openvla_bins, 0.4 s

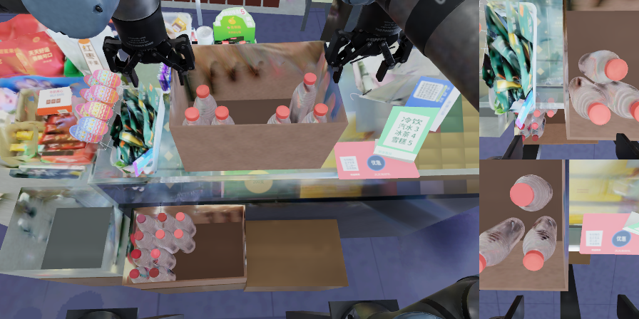R 239 -163 586, 0 60 80, 100 -4 3, 87. L -159 -152 571, -2 45 89, 100 -4 4, 87. Camera 766, 1 -45 -89

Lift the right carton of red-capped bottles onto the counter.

128 128 129 128 128 128 255 128 128 129 128 128 128 254
